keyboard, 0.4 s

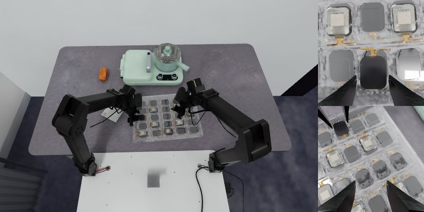R 92 791 433, -57 79 23, 37 0 93, 40. L -101 890 419, 41 91 1, 6 -1 -100, 42. Camera 916, 1 88 48, 100 -2 0

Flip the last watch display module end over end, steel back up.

R> x1 L> d1 f3 z2
